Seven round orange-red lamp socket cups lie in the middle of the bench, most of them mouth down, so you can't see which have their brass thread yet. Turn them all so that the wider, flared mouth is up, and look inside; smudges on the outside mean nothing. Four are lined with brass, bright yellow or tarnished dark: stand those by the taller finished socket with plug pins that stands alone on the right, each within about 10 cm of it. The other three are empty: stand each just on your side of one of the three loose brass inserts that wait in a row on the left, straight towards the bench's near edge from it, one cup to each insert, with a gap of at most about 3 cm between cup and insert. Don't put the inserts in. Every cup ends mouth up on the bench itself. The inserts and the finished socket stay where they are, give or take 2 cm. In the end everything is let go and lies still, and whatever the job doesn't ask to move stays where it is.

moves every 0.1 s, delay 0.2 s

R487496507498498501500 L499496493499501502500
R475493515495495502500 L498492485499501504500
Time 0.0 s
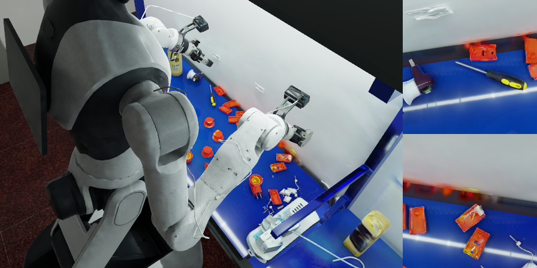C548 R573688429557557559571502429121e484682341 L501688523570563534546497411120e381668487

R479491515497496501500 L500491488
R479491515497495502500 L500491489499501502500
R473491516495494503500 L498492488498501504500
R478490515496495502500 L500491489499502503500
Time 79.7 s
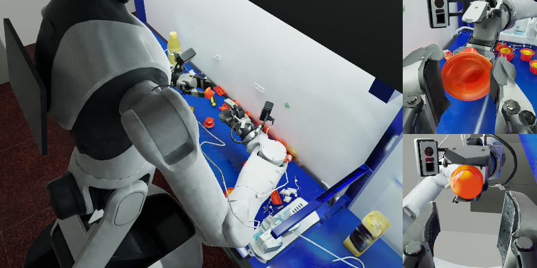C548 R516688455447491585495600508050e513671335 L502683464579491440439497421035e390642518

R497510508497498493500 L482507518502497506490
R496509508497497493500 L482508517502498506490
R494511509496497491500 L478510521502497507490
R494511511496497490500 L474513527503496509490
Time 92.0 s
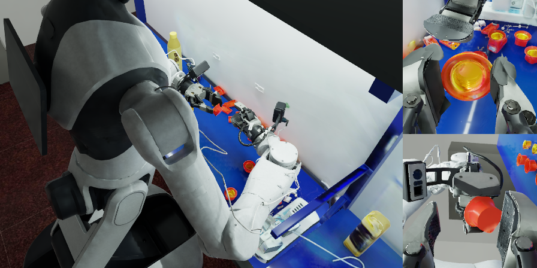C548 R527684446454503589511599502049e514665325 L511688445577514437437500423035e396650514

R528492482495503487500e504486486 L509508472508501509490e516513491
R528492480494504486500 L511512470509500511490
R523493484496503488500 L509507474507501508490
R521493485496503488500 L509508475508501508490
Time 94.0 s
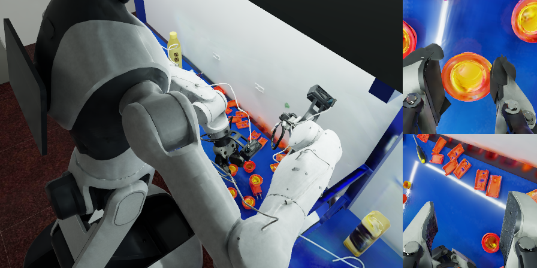C548 R565674423504554584580548465054e520633303 L526722406533590472436499423035e449661481

R507497494493503483500 L502512500
R506497495494504483500 L501510502
R506497495494504483500 L499509500
R504497497495503485500 L499506499500500500516
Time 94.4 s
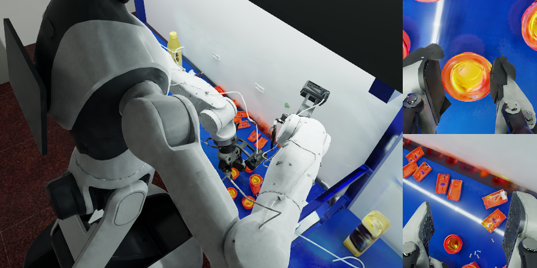C548 R571672419527559576587518455059e518629300 L527728406525594479437499423035e454659474

R505497497496503488500 L499504499500500500516
R504497497498501494500 L500494499500500499515
R503497497 L500486500500500500506
R504498497 L501478501500500500507
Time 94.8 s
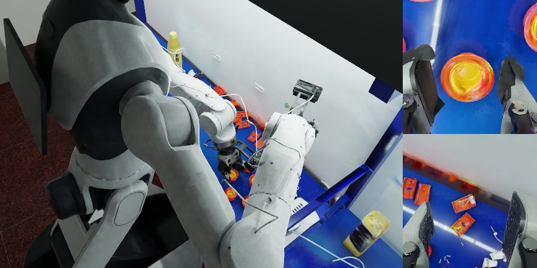C548 R573671418539557572587501451059e516630299 L526728405525594478437499423050e454659474

R504499497 L502476502500500499506
R503499498 L502478502
R502500499 L501485502e508489508
R502500499 L501488502e508488508
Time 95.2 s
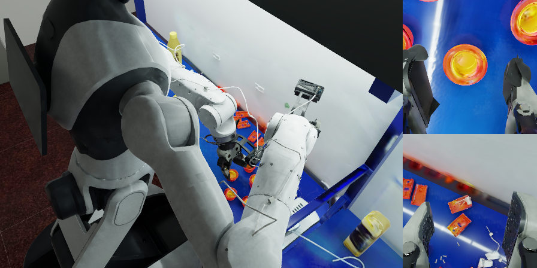C548 R574670417540557572587500451059e515631299 L526721405525594478436499423057e455658476

L502489504
R501499499 L501490503
L501492502
R501500499 L501493502
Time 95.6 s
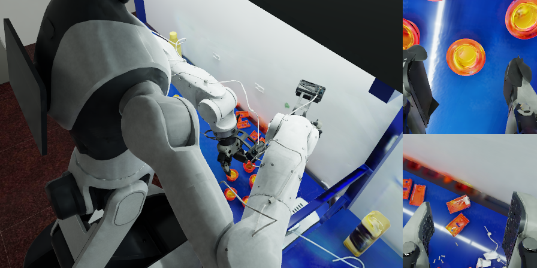C548 R575670417540557572587500451059e515631299 L526715405525594478436499423058e457654478

L501493502e507489506
R501500499 L501493502e509487507
L503494504
L502497502
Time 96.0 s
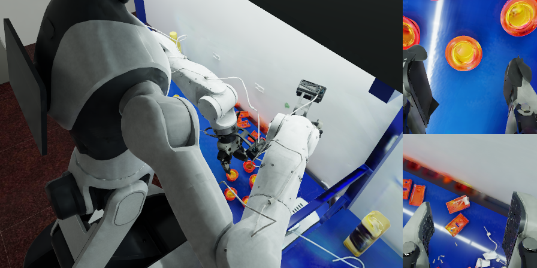C548 R575670416540557572587500451059e515631299 L526712405525594478436499423058e459652479

hold
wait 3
L494498515500495500500
L487497529500492500500
L490499522500495500500
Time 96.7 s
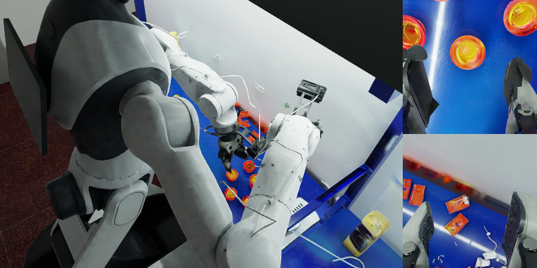C548 R575670416540557572587500451059e515631299 L526711407526594479438500421058e458651482

R492505500498499500500 L490498520500495500500
R483510500496498501500 L487496526500493500500e490492526
R478512501496498502500 L485497535500491500500e486490532
R486506501 L492497522501495499500
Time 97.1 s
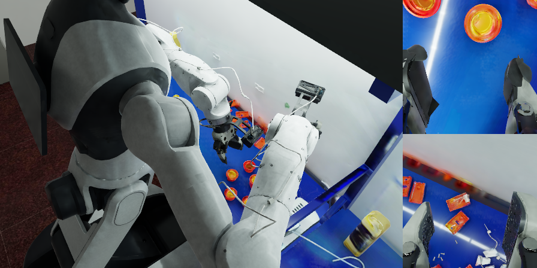C548 R573672416539559571588500452059e515631299 L521710416528594481445499417058e454651489

R486506501497498501500 L491497521500496500500
R483509500495497501500 L487496527500494500500
R480511500494496501500 L485496536500491500500
R487508500496497501500 L490497520500495500500e490490518
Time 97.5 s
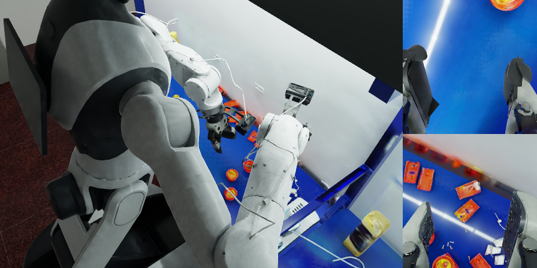C548 R567675416536563569589500454059e514631299 L517709426529594484452500412058e449649498

R488507501496498501500 L490497520500495500508e490488518
R486508501495497502500 L489495528500494499508
R482508501495496502500 L485496536500492500505
R490504501497498501500 L491497521500495500500
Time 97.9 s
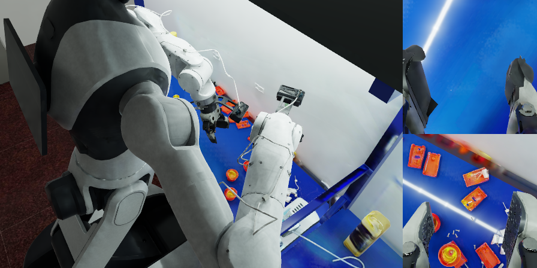C548 R561679416532568566590499457059e515629299 L512708436530594487461499408063e443646506

R491505501496498501509 L490497519500495500508
R489506500495497501509 L487496526500493500508e480489518
R487506501495496501506e511484504 L484496535500491500505e474486521
R491504500497497501500 L491496522500495499500
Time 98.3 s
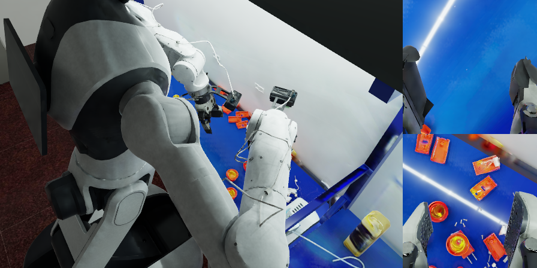C548 R556681416528573563592498461064e518625300 L507706446531594489469499405070e435643512

R493503501496497501510 L491496521500495499509
R492504501495497501510e516469509 L488494527500493499509
R491505499494496501506e518462512 L485495535500491500505
R493504500496498501500 L490497520500495500500
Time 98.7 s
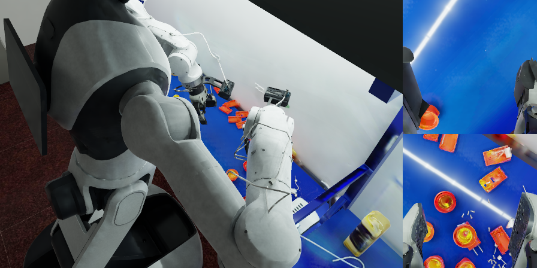C548 R552683416524577560593498464073e522619301 L502705457533594492478500402078e427640518

R496502499496498500509 L491496520500495500508
R494502500495497501510e510482510 L487494526500493500508
R492505500494496502507 L485494535500491500506
R495503500496497501500 L491496521500495500500
